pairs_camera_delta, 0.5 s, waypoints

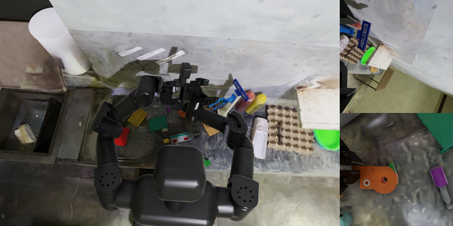R 132 37 1339, -1 34 94, 32 -89 32, 8. L 197 -97 847, 98 -8 19, 19 69 -70, 107. Camera 1284, 1 -34 -94

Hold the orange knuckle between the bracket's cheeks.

R: position x=+0 y=-6 z=-16 rotation rx=+0.0 ry=-0.1 rz=+0.0 grip=-8 | L: position x=+0 y=+0 z=+0
